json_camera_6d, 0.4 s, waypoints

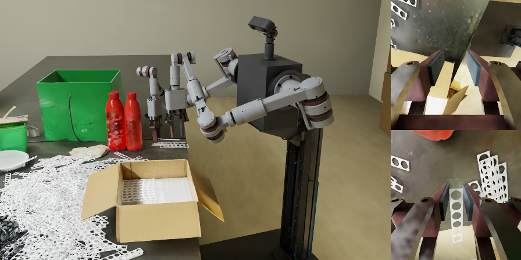R -187 35 2159, 3 98 20, 39 -19 90, 21. L -76 15 1890, 3 97 24, 92 -12 38, 35. Camera 839, 0 -94 -34
{"right": {"position": [-0.187, 0.035, 2.159], "rotation": [-0.922, -0.046, 0.384, 0.386, -0.194, 0.902], "gripper": 0.021}, "left": {"position": [-0.076, 0.015, 1.890], "rotation": [-0.399, -0.213, 0.892, 0.916, -0.123, 0.381], "gripper": 0.035}}

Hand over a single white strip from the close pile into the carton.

{"right": {"position": [-0.158, 0.039, 2.051], "rotation": [-0.647, -0.044, 0.761, 0.753, -0.198, 0.628], "gripper": 0.017}, "left": {"position": [-0.076, 0.016, 1.890], "rotation": [-0.400, -0.212, 0.892, 0.916, -0.122, 0.382], "gripper": 0.034}}
